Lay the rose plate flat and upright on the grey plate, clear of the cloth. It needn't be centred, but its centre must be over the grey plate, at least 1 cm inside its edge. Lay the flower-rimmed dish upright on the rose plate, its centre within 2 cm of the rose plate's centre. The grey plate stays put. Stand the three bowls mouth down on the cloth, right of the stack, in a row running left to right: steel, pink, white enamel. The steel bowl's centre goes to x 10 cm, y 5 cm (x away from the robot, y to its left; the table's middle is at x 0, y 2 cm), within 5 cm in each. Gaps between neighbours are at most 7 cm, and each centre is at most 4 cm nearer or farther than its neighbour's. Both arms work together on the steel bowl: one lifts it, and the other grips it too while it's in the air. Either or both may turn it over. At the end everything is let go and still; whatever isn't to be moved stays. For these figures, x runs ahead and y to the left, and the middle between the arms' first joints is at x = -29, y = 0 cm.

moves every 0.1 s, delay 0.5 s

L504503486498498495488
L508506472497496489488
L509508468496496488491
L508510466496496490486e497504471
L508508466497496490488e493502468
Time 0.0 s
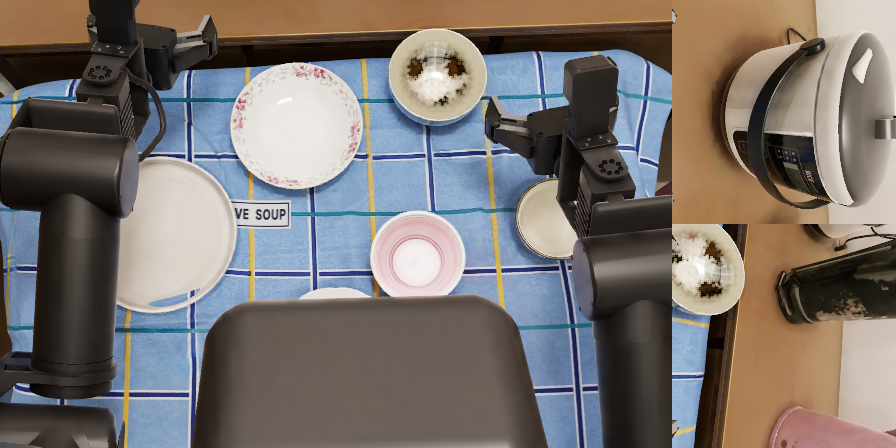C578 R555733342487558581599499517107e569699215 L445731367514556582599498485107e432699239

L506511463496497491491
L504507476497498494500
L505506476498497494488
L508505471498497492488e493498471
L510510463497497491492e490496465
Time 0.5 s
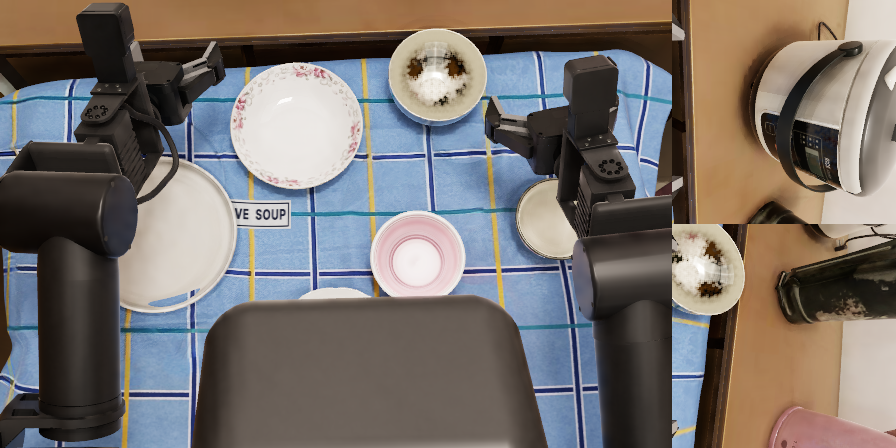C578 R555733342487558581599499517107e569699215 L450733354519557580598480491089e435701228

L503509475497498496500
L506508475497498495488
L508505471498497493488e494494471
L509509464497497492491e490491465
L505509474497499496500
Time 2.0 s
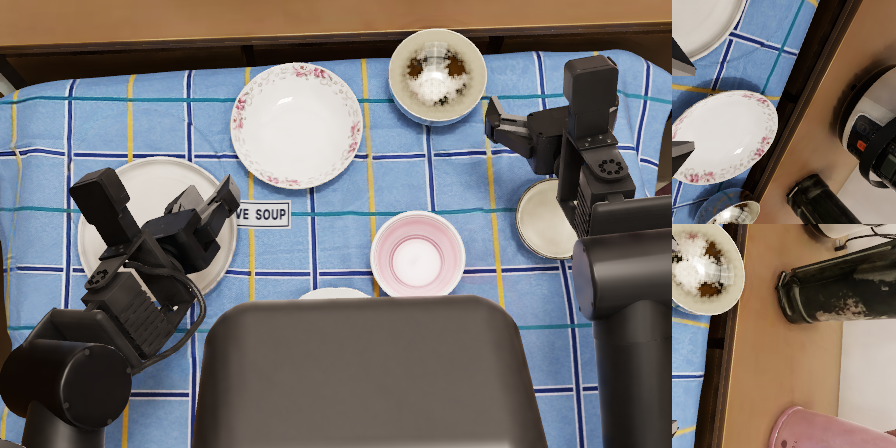C578 R555733342487558581599499517107e569699215 L460742313530558576584447507047e429693189

L511510462496497492492e488479478
L507508474497499496500
L508508473497499495500
L509506470498498493500
L511510462496498492500e493480482
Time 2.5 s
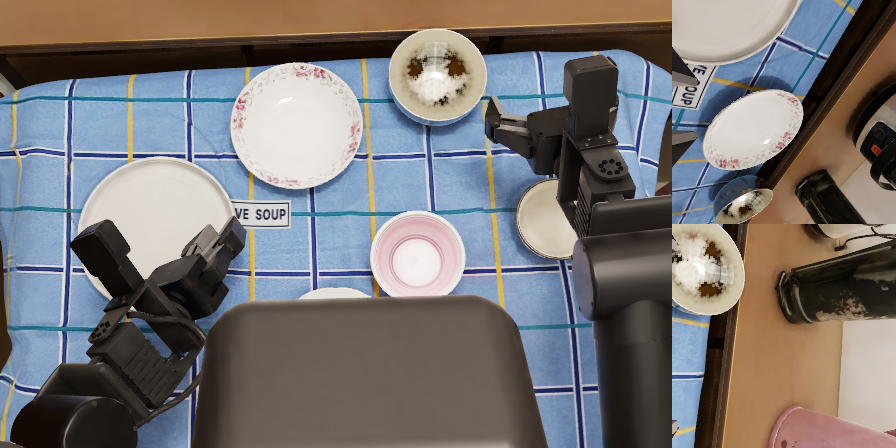C578 R555733342487558581599499517107e569699215 L463744299534557575577437513031e426686179

L507508474497498495500e488487491
L508508474497499495500
L510506469498498493500
L511510462496497492500
L507508474497498495500e495489493
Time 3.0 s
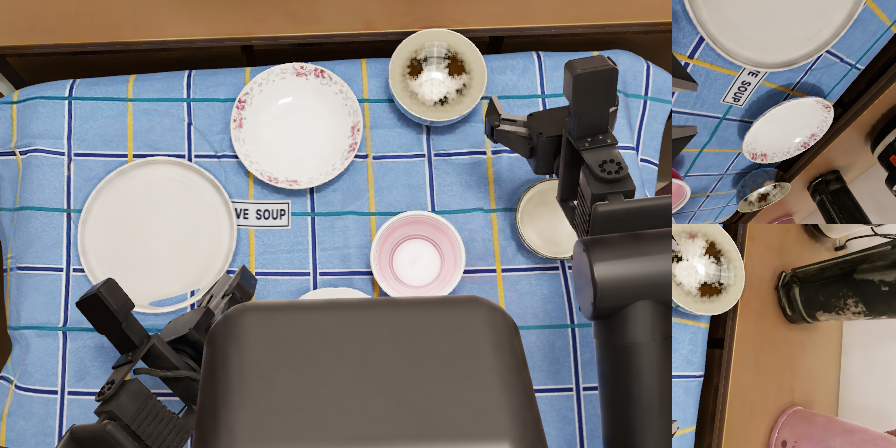C578 R555733342487558581599499517107e569699215 L467747285537555574569430518026e424678170

L507507475497498494500e492490495
L509507469497498492500
L511509461496497491500
L507507475497498495500
L507507475497498494500e496492496
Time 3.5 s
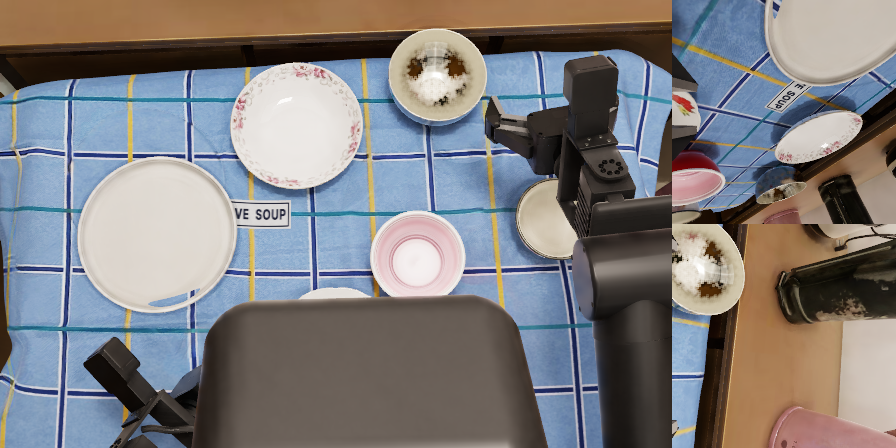C578 R555733342487558581599499517107e569699215 L471750271541554574560423523026e422671164

L508505471497497491500e495491496
L510509465496498491500
L507506475497498494500
L505505481497498495500
L505504483498498494500
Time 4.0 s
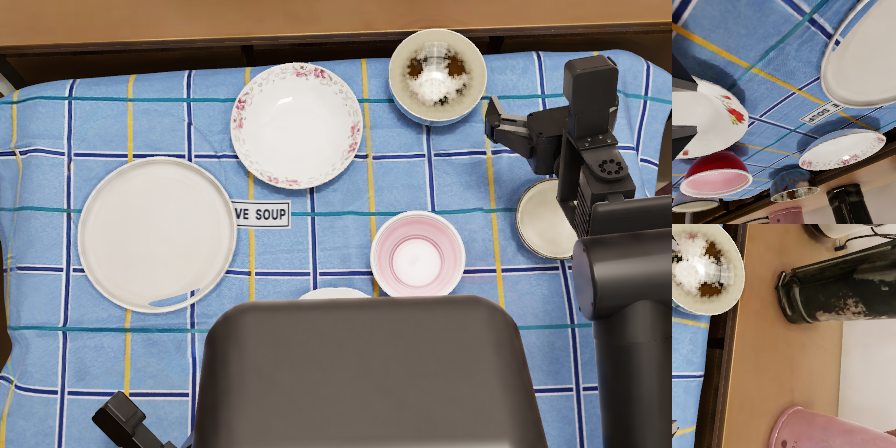C578 R555733342487558581599499517107e569699215 L475753258544552573549418529026e422666160

L504504484498498495500e495498501
L504504487498498496500e494499501
L504503489498499497500
L503502492499499497500
L502501492499499497500
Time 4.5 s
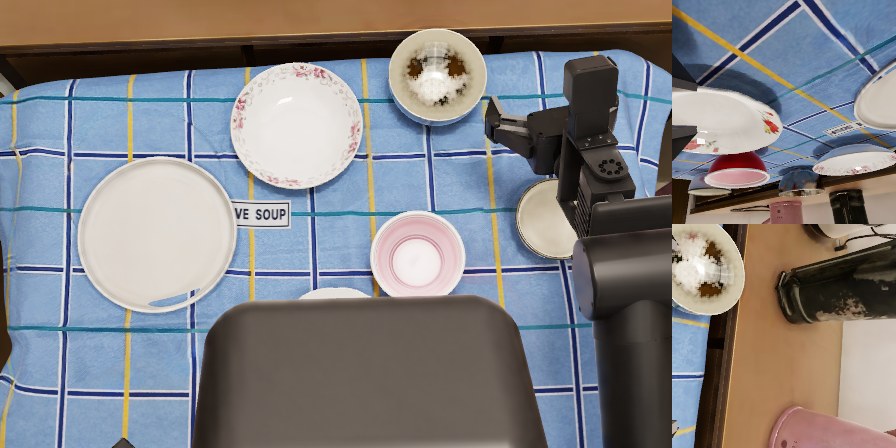C578 R555733342487558581599499517107e569699215 L478755246548549573537413534026e421662159

L502502491499499497500
L503502492
L503502493499500498500e495501502
L502501496e494501502
hold
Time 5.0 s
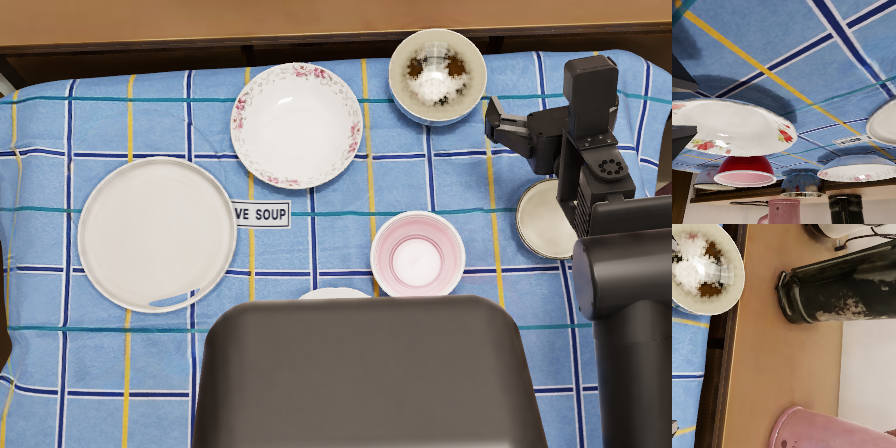C578 R555733342487558581599499517107e569699215 L479757240549548573530412537026e420662159

hold
hold
L502505511
L505510521
L507510523
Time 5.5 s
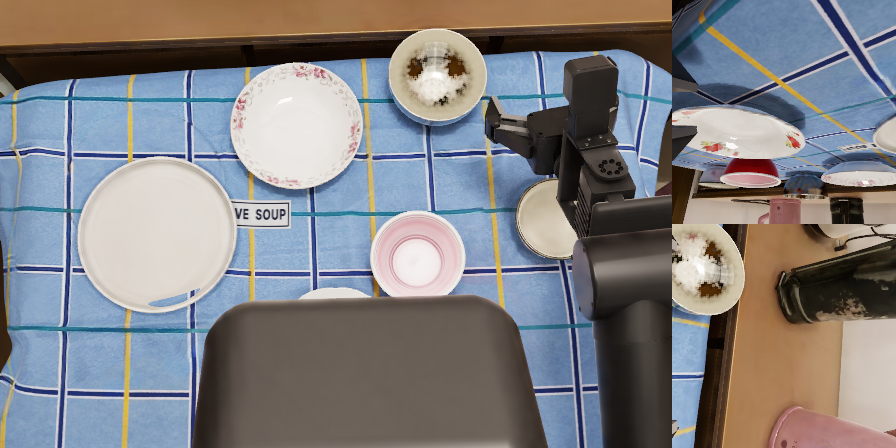C578 R555733342487558581599499517107e569699215 L480757237550547573527412539026e419662159

L509509519
L508507513
L507505510
L505504507e497508507
L505503506e495508507
L503502503500500500474
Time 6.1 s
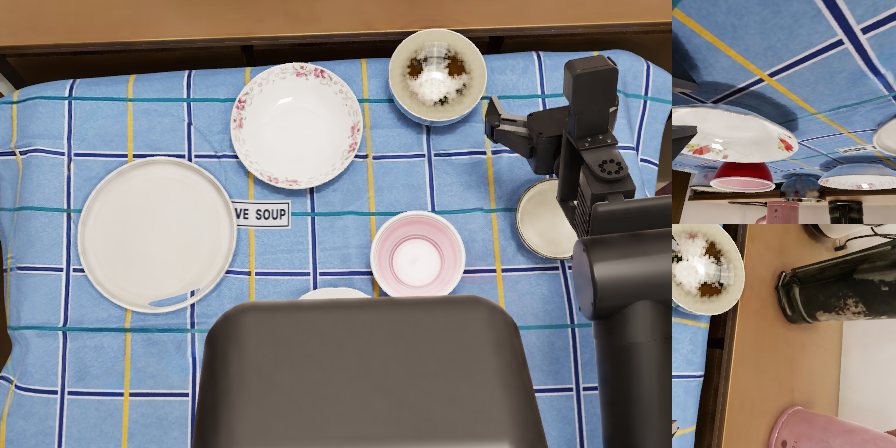C578 R555733342487558581599499517107e569699215 L482761244550547573527412539026e421667162

L501501501500500500474
L500501500500500500485
hold
hold
hold
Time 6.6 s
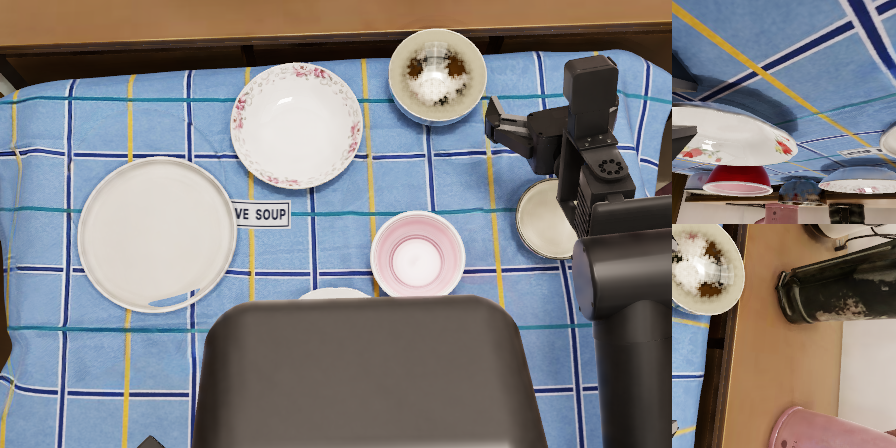C578 R555733342487558581599499517107e569699215 L485763247550547573527412539026e422671164

L492490506
L484480511
L475480517
L472487519500499500496
L470490521
L482492514
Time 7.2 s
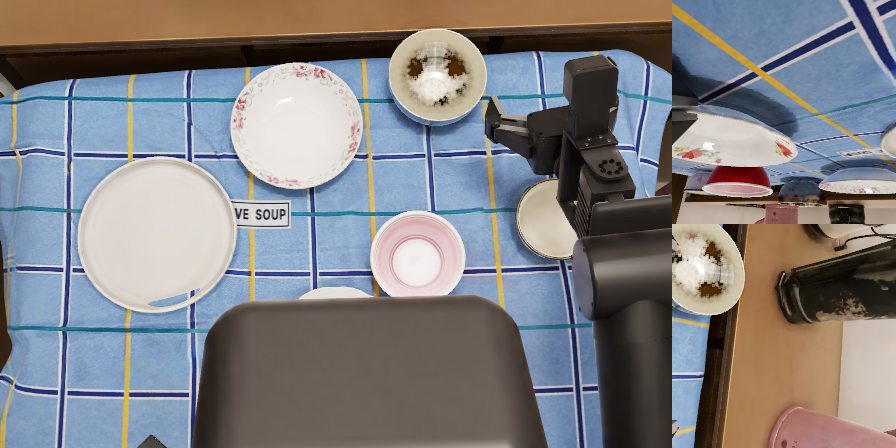C578 R555733342487558581599499517107e569699215 L484763248550547573526412539005e421671165

L481494514502499501496
L475494518
L468493523501499500496
L480494517
L480495517502499501496
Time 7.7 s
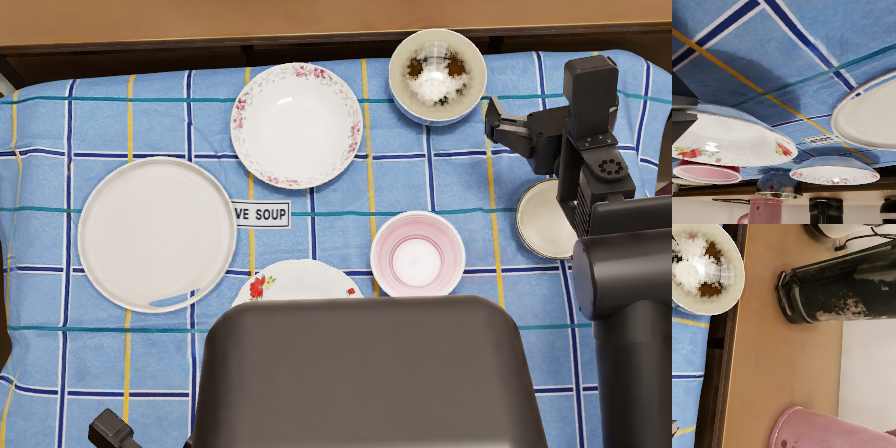C578 R555733342487558581599499517107e569699215 L473757256549548573526412540005e412668166

L475495519
L468495524
L480496517
L480497516501499501496
L475498519
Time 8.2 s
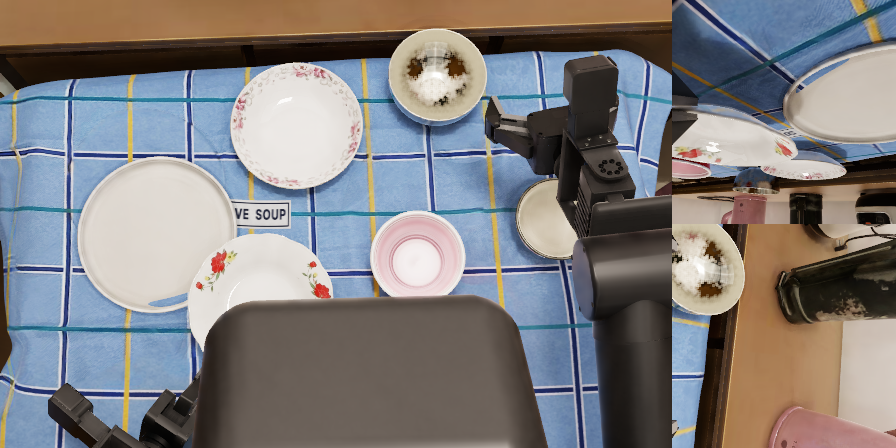C578 R555733342487558581599499517107e569699215 L462755263547548574525412541005e406667170

L467498524501499501496
L478498517e496503506
L479499516501499500496e497504506
L476501518
L472500522502498501496
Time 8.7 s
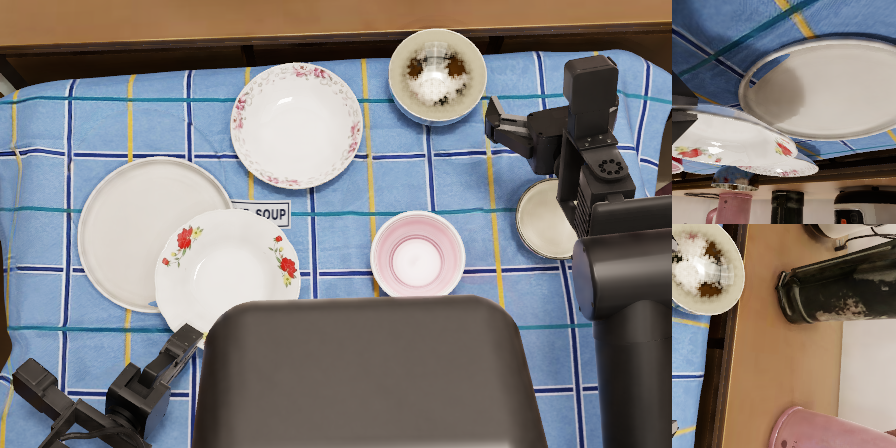C578 R555733342487558581599499517107e569699215 L450754272546548575524412541005e401667174

L478498519
L484501514
L487503511
L489503510
L492501509
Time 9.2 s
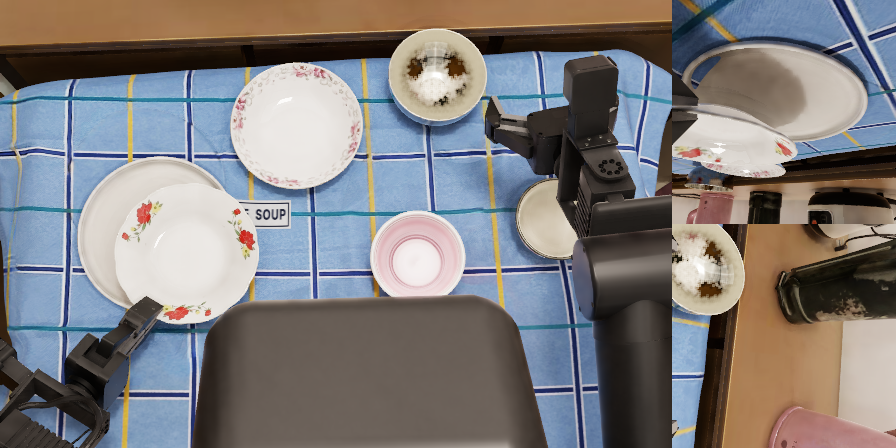C578 R555733342487558581599499517107e569699215 L438755280544548576523412542005e397669179

L493500507
L494501506
L494501506
L495500506
L496500505
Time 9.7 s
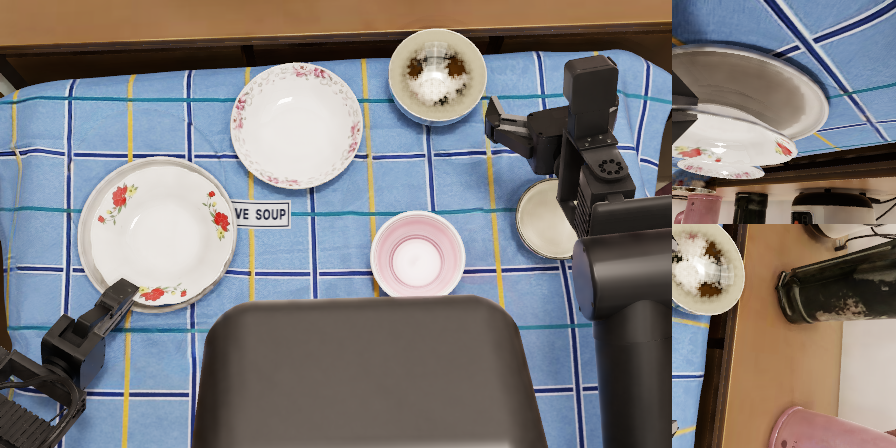C578 R555733342487558581599499517107e569699215 L431757286544548576523412542005e395671183

L498500504
L500498503
L501497502
L501498502
L501498501
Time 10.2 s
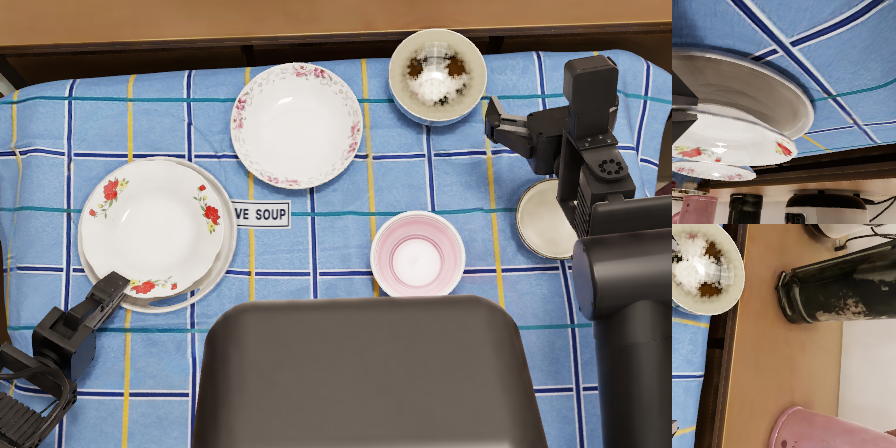C578 R555733342487558581599499517107e569699215 L428759288543548576524412541005e394672185

L501497501
L500498501
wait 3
L499504501
L499509501
L500510501
L501508500
L501506500
L501505500
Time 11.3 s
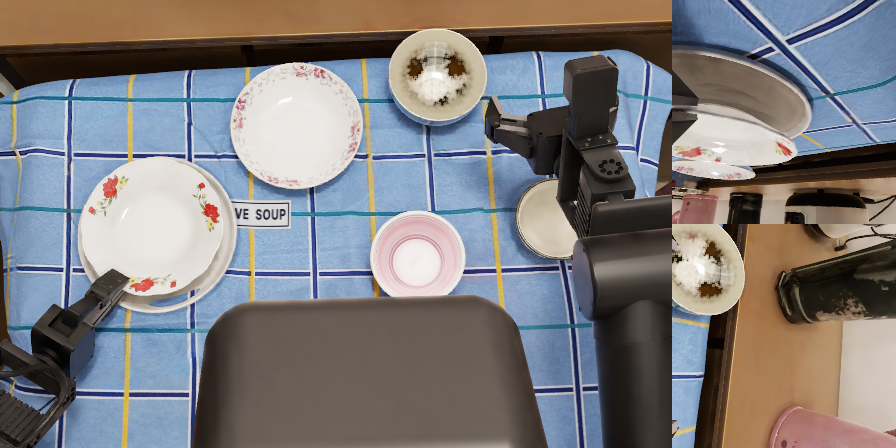C578 R555733342487558581599499517107e569699215 L427759289544547577523412541005e394672186

L501503500499499500514
L501502499499499500510
L501502499500500500506
L500502498
L500503498
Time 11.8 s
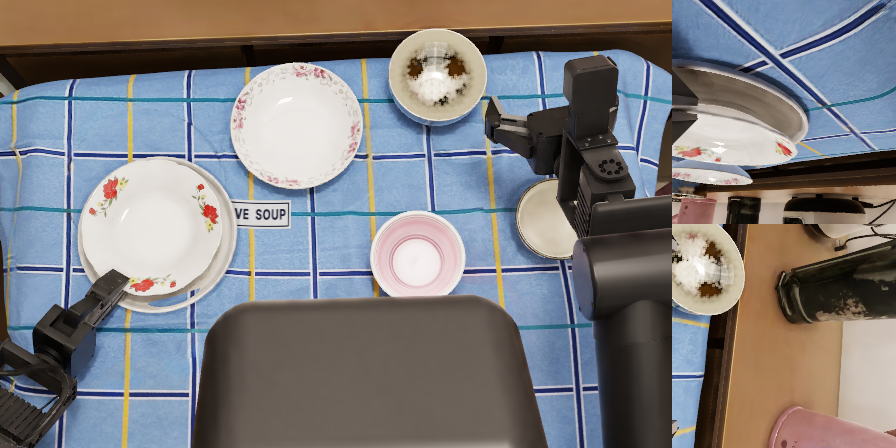C578 R555733342487558581599499517107e569699215 L427762289544547577523412541005e394674188

L500502498
L496496490
L491491482
L497483485498499501506
L507477492496499502506
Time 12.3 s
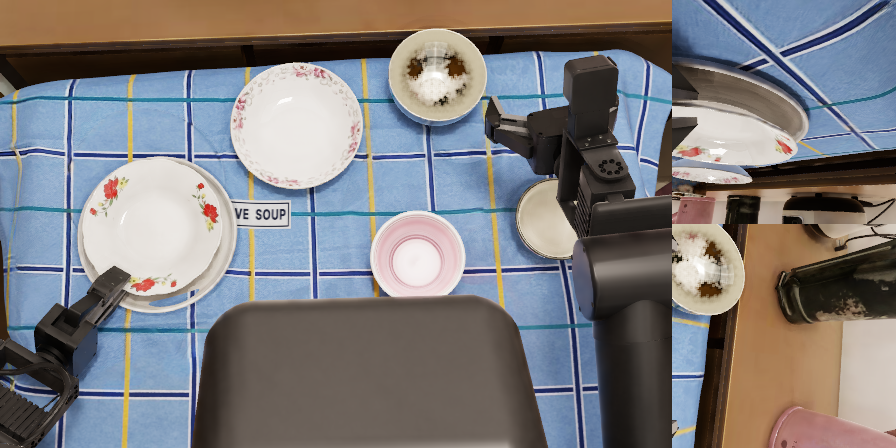C578 R555733342487558581599499517107e569699215 L427762289544546577523411540013e395674187

L520477505497499501507
L525483513497499501500
L527484517498498501500
L529487520499499501500e516516499
L531490522498499500500
L530491523498498500500
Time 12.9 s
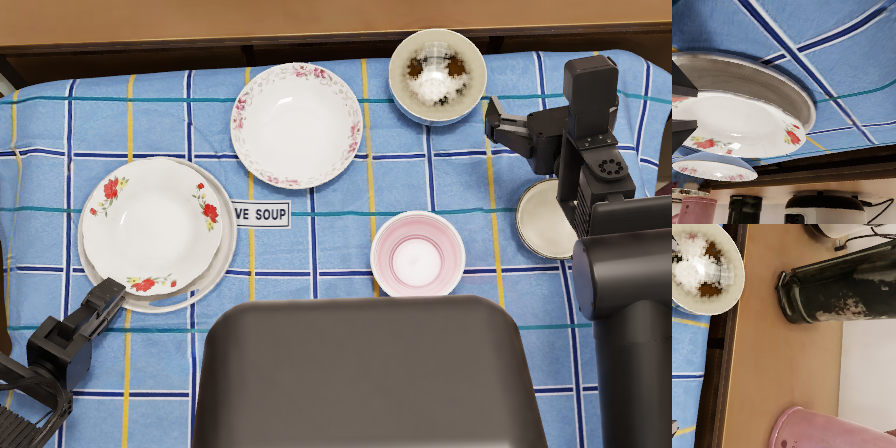C578 R555733342487558581599499517107e569699215 L428755285542551576524414544018e394669182

L530492524
L531495524499499500500
L530496524498499501500
L531497525499499501500
L531499525499499500500
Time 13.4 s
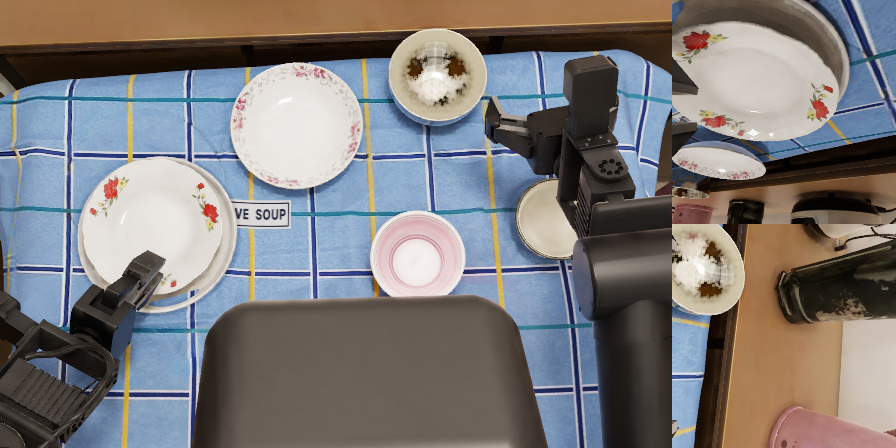C578 R555733342487558581599499517107e569699215 L441751293538557573526418551021e400674182

L529501522498499500500
L518500515
L514501512500499500500
L512505511499499501500
L514504510499499500500
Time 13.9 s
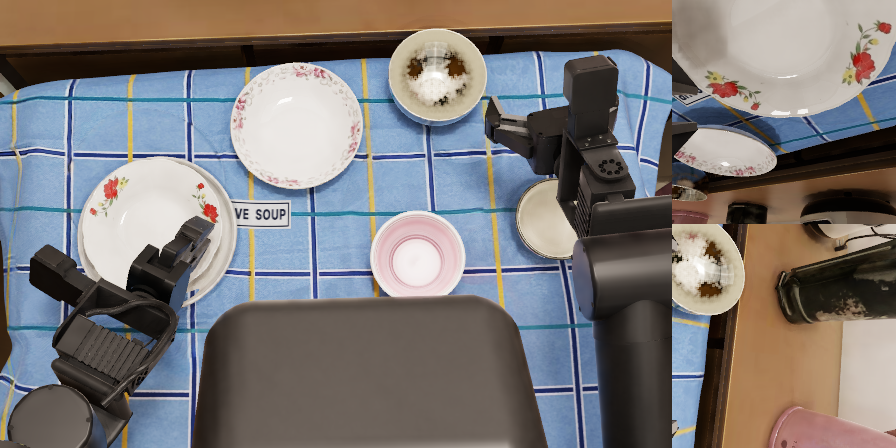C578 R555733342487558581599499517107e569699215 L456750303535561571527421555021e409685188

L511503509
L509503507499500500500
L507503506
L506502506499499501500
L506503505
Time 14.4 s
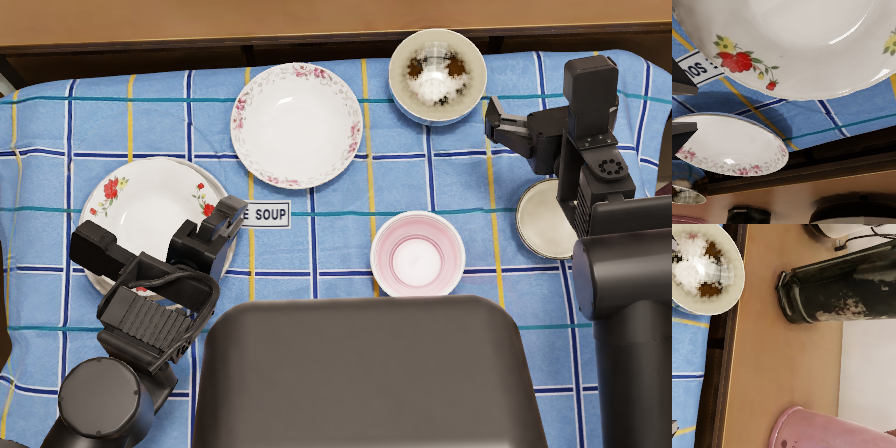C578 R555733342487558581599499517107e569699215 L465752309533563570527422557021e416691194

L507502505
L505502504e496502508
L503501502e495501506
hold
hold
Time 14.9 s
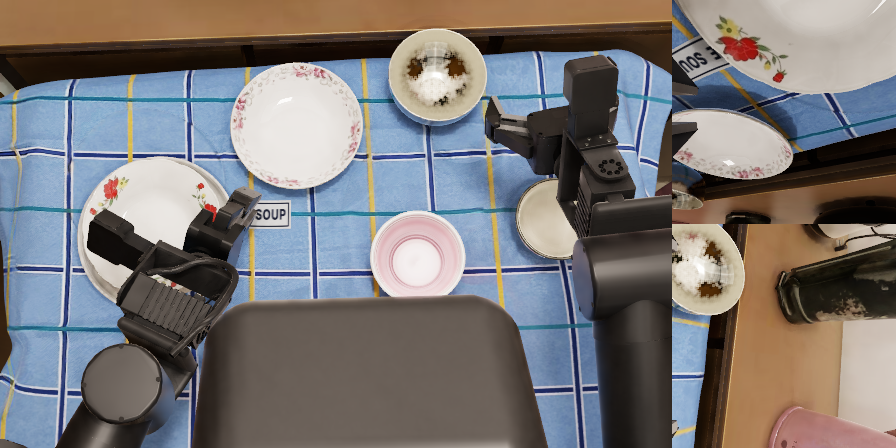C578 R555733342487558581599499517107e569699215 L469753312532565569527424559021e420694197

hold
L503510508
L507519516
L508518519
Re516497502 L508513518
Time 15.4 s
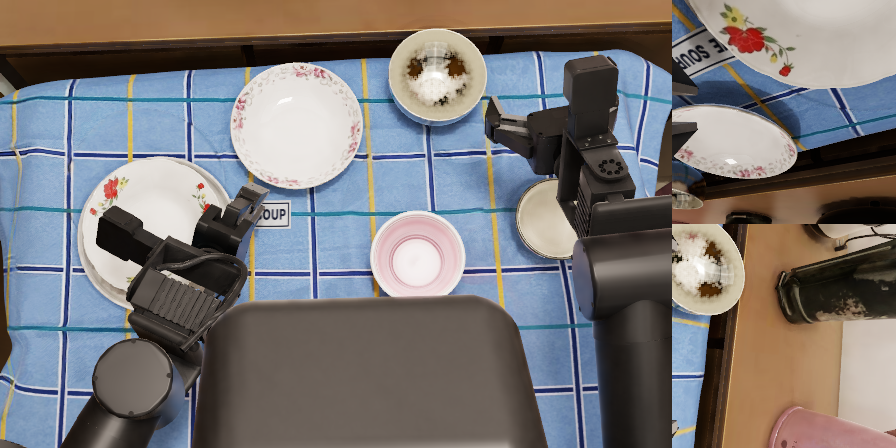C578 R555733342487558581599499517107e569699215 L471754313531565569526424559021e420695199

Re519496502 L506509514e500504519
L506507510e497502516
L503505508
L502504506
Re514497502 L501502503500500500479
Re513497502 L502501501499500500479
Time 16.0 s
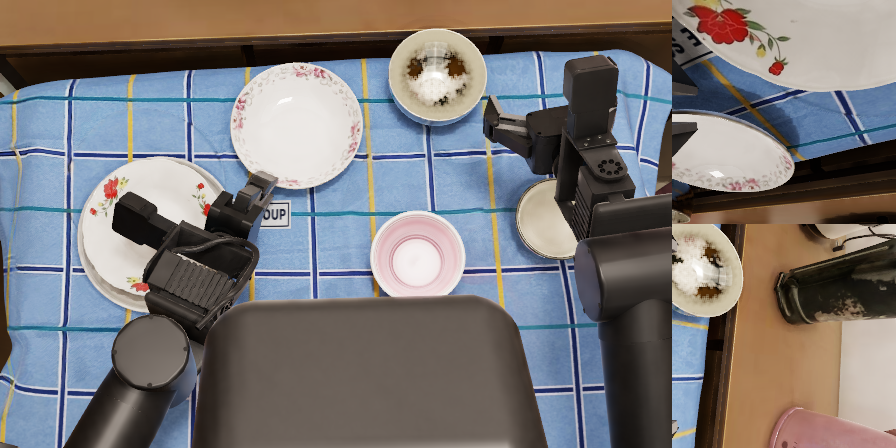C578 R555733342487557581599499517107e572699215 L474762320531565569526424559021e424698206

L501500500499500500489
hold
hold
hold
R497502499498494495488 L500493499
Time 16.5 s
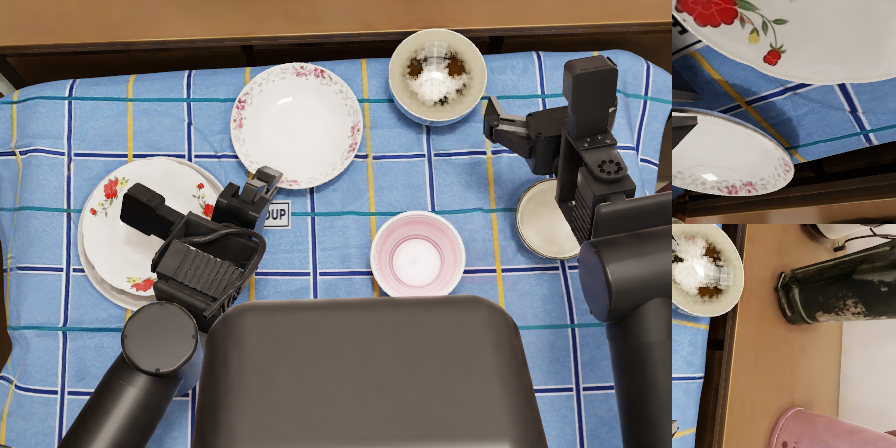C578 R555733342487557581599499517107e575698215 L475764323531565569527424559008e423698211

R493504498496488490488 L499486499
R492504499495486488480 L493479496e484494493
R490504500495485488486 L485476493e479492489
R489504500495485488480 L480478488
R489505499495486488486 L478481485500501500496
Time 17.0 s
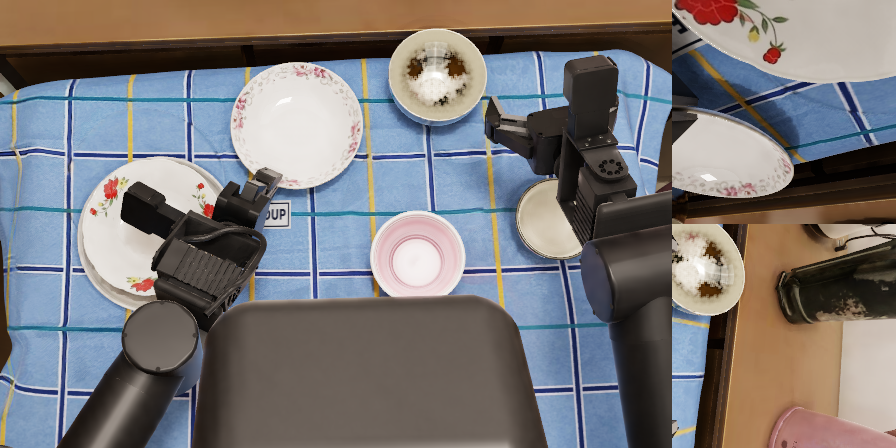C578 R555733341486558580598498519106e577697216 L475764323531566569527425560004e423698210

R488506499495486488480 L475484484499502501496
R487506499495485488487 L474485484
R487506499495485488480 L473488484500501502496
R488506499496485488486 L473490483499502502496
R487507499496485488480 L473491482
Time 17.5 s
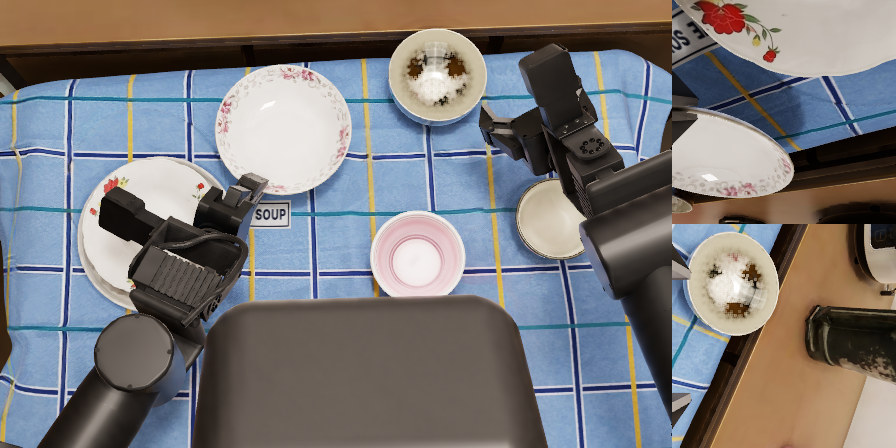C578 R550736340480570569588482543078e589693226 L470755318532566568527425561004e416695206

R487507498495486488486 L472492482499501501496
R487506499495486488489 L473495481499502501496
R488506500495485488495 L473496482499502502496
R489506500495485487500 L472498482e485480486
R489506500496486487500 L473498482499502501496e487479486
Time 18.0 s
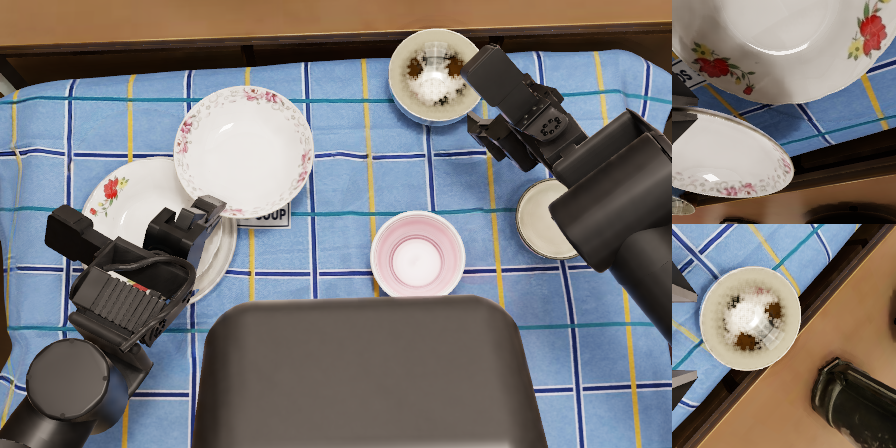C578 R543740339479580556568471567049e596687241 L457750309532569565530427562004e404687199

R489505500496486488500 L472500481
R489505499496486489500 L473500484499502502496
R493502501498491493500 L483501489
R494502501498493494500 L486501492
R495503500497493494500 L487501492
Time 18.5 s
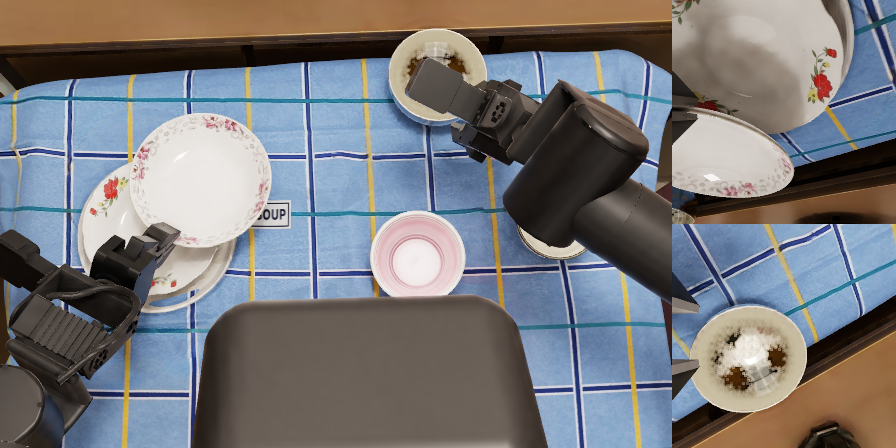C578 R537745337485589542542467585036e597679257 L444748300533571562533430563004e394676192

R494502500498493494500 L486502492499501501496
R496501501498494495500 L489501494
R497501500498496497500 L492499498
R498501501499496497500 L495501498
R497502499499495496500 L496503499
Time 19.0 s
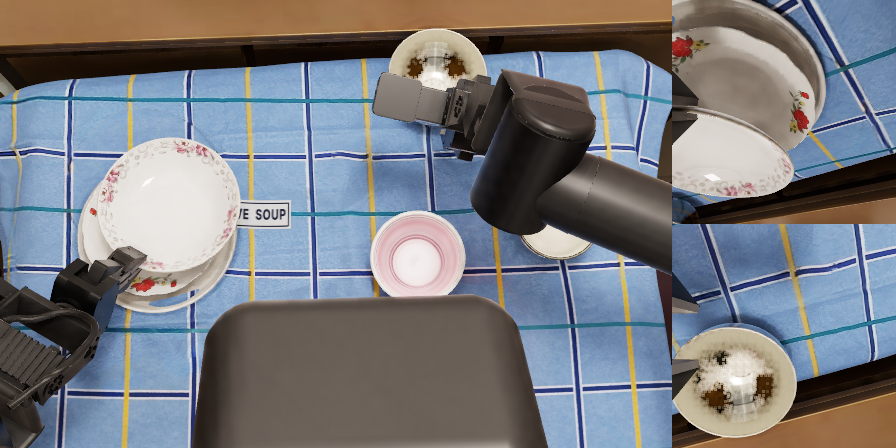C578 R533747336492594533520469593036e593673268 L434749293534573560535431564004e389669189

R497502499498494496500 L495503499
R497501500498494496500 L495503499
R497501501498495495500 L495503499
R497501500499496497500 L496502500
R498500500 L498499501
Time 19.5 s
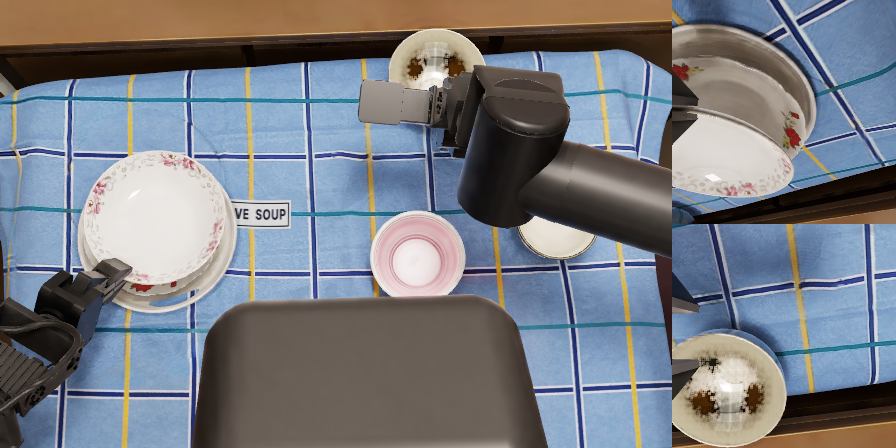C578 R531748336496595530509471595036e591669274 L430751290534574559536432565004e387666188

L499498502
L500498502
L500497503
L500497503
L500498502
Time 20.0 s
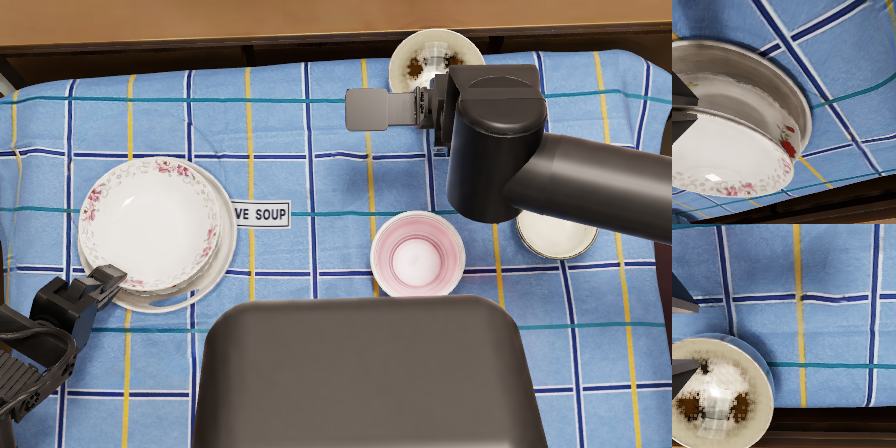C578 R530749336499596526499474596036e588666277 L428753289533574558536433565004e387665188

L500498502
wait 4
R500511504 L499504500
R500522508 L498509500
R500524505 L498512499
R499520503 L500511499
R499515503 L500508499
R499512502 L500507499
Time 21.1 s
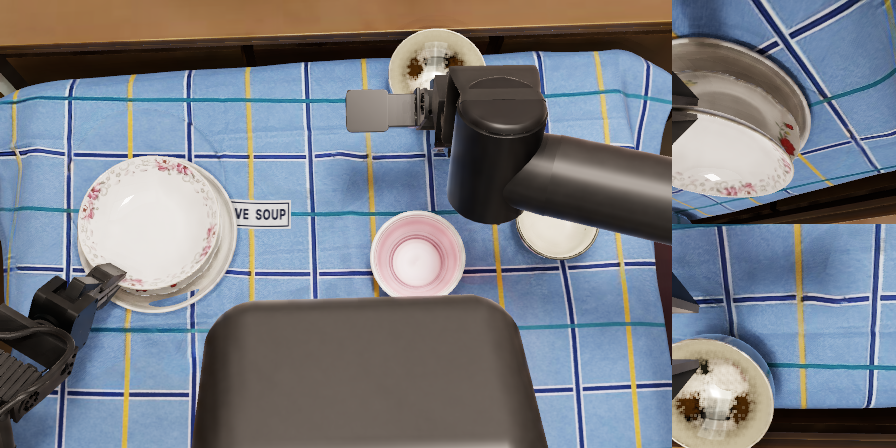C578 R530749337499596527499473596036e588667277 L428753289534573559536432564004e387665188

R499509502 L500506498
R499507501 L501505498
R499504500500501500465 L501504498500500500514
R498502500500501500465 L501503499500500500510
R498501500499500500478 L500503498499500500506
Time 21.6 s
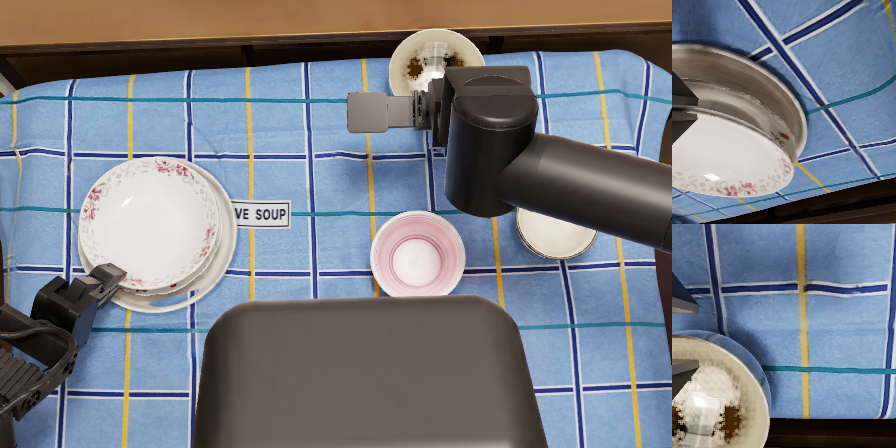C578 R531759339500596527498473596036e584670277 L427757290533573559536432564004e387667189

R499500500499500500494 L500503497
R499500499500500500494 L500503497
R499501499500500500494 L500503497
R498491498502498498494 L497494491
R496482496504496496494 L494485486
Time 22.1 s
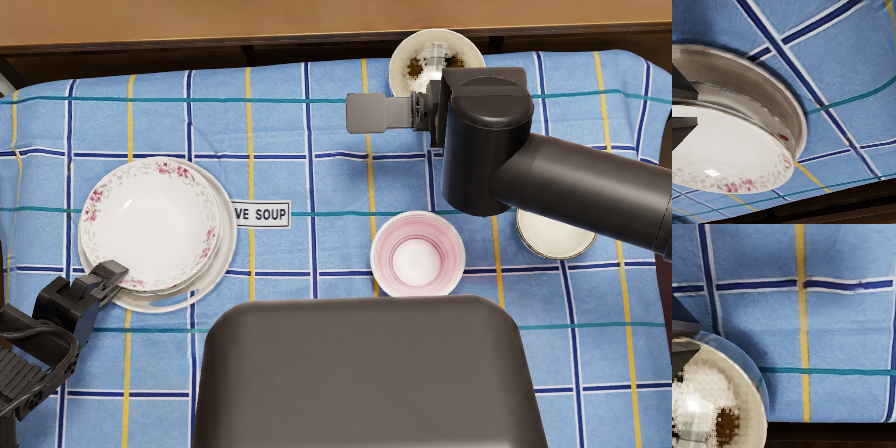C578 R530761340500596527499473596008e583671276 L427758290534573560536431563013e388668189

R493480494509493494494 L500477490500499500506
R493483492512491491494 L508473495499499500506
R491489488510491491494 L519475503499499500515
R489489490509491492494 L524478510499499501512
R490489492509492493494 L526480513500499500508
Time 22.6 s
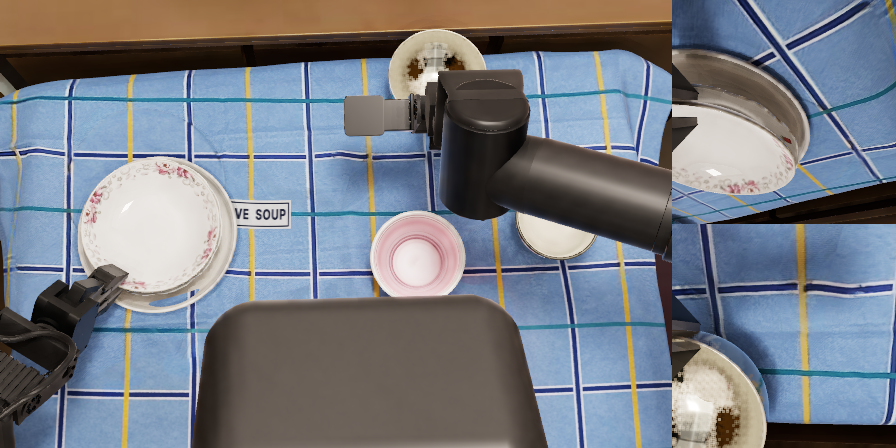C578 R530759339502596528497472596008e583671277 L427756288534573559536432564013e387666188

R490489492509493493494 L527480516500498500512e515520500
R489489491508493492494 L528481517499497500511e518524502
R488488491508492493494 L528479519500497499507
R488488492509492493494 L528480519
R489488491509492492494 L529480518500498500500
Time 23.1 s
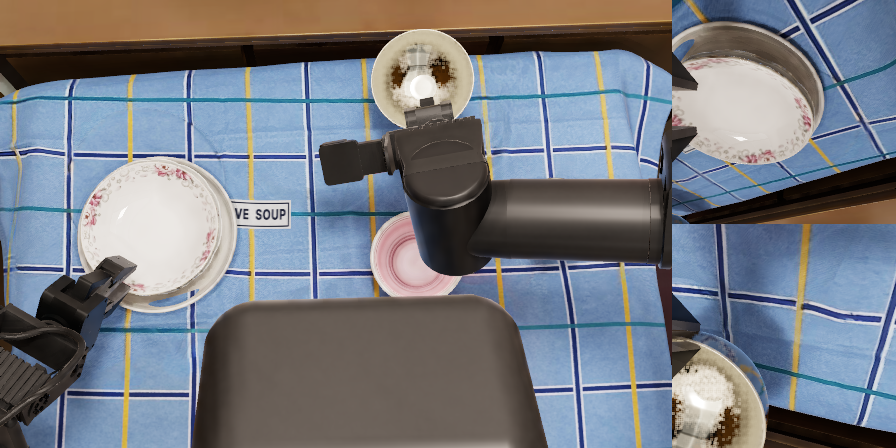C578 R527752335511589545479458588008e581669279 L433744289532575558536433566028e388664185

R489492488508493492494 L528481518
R493495487508493492494 L530480519500498499500
R492496487508493492494 L529481519
R491494489508494492494 L530480520500498499500
R491494491508494493494 L529481520e531527521
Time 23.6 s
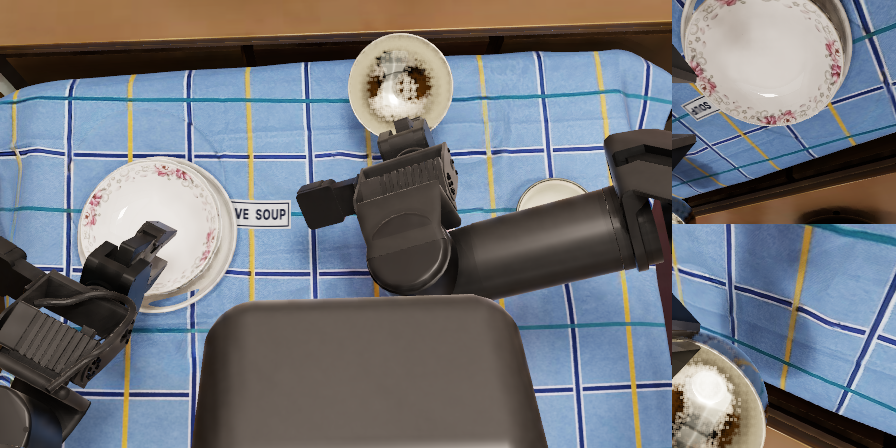C578 R521745331515578560462448577008e575668282 L446736296528577558534436569039e395675188

R491494491508493493494 L531480520500498499500
R491493492508493492494 L529481519500497499500
R491493493509493492494e497510491 L529482519
R491493495509493493494e504514486 L530482519499498500500
R496498492507495493494 L529483518
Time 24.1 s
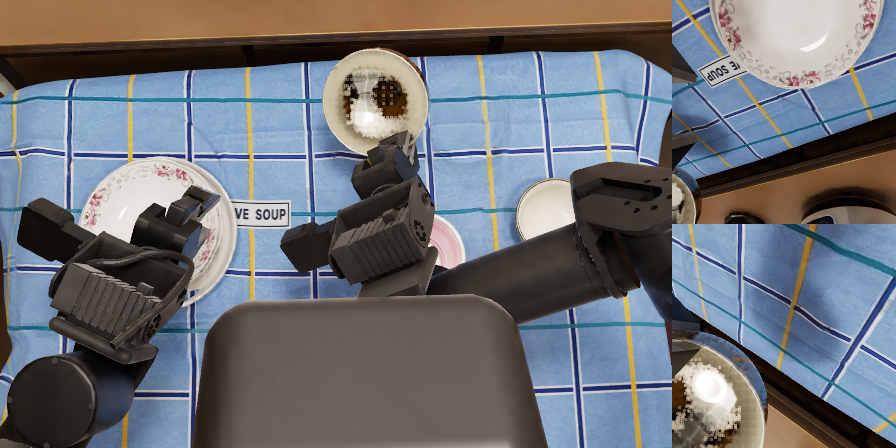C578 R516741326517566573446444563008e570675278 L460727304525578557532438571039e406687196

R495498494508495493494 L530481519500498499500e522511535
R494498496508494493494 L528483519499497500500e519508538
R493499495507494493494e508513483 L527483518
R496499496504496496494e512514481 L519488512
R502503496502499498494 L514491509
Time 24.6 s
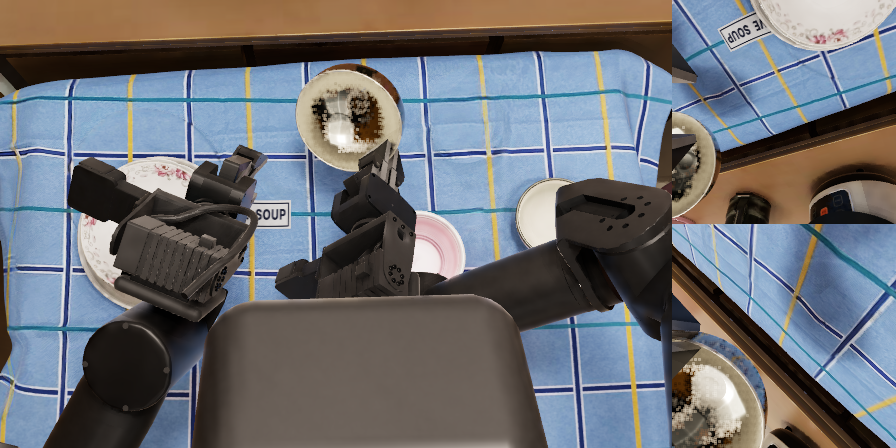C578 R511737322515551584430445546008e567679275 L474719312522579557530439574039e422697208

R499500498504498497494 L513493508499499500500e500499525
R498500499504498497494 L513492508e497498527
R498500499503498498494e508510485 L511492508
R499500499502498498494e511511482 L508495505
R503503497501500498494 L507496504e498498516
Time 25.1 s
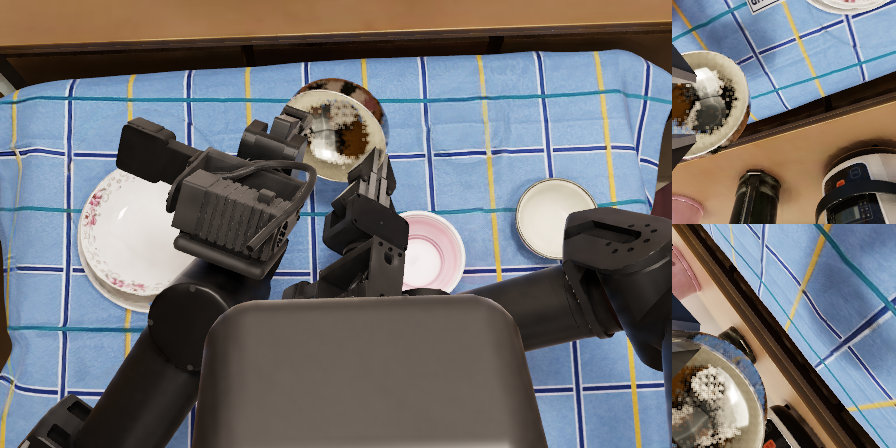C578 R508736320512540591421448533008e568683269 L486712319521580557528440575039e432701222

L506497503e494497518
R500500500502499499494 L505497504500499501500
R498499500502498499494e507507486 L506497504
Re508508484 L506498503e499497513
R503502498 L503499501e495497510
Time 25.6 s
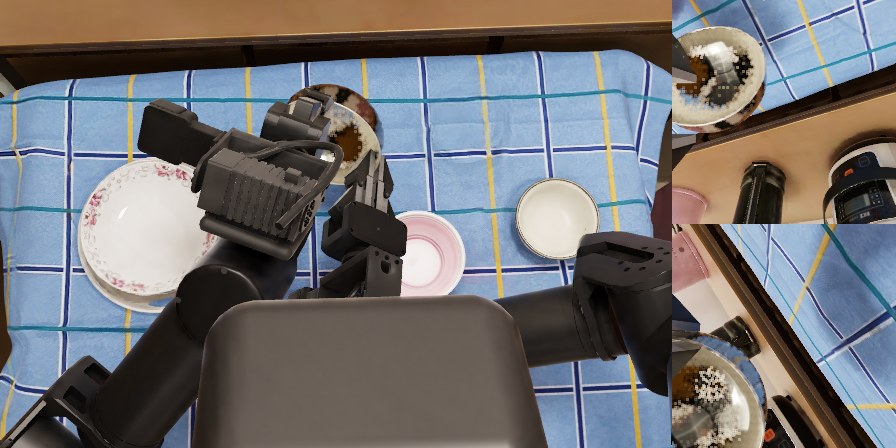C578 R507736319510534594417451526008e570687264 L491708322521580556527440575039e434700231

hold
hold
hold
hold
hold
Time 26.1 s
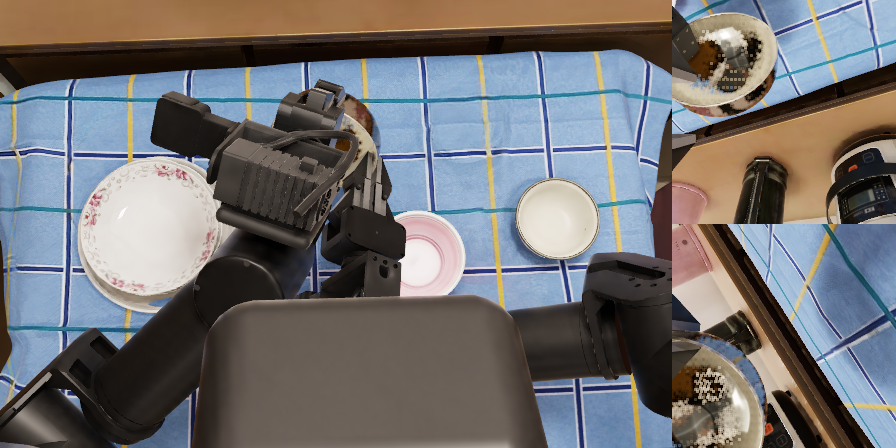C578 R506736319508531595415452523008e572689260 L494707324520580556526440576039e433699237

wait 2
L503511509
L505522518498500500500
L503516513
L502511512e496496513
L504514513e494495515
L502514512
L502510509
L503509507
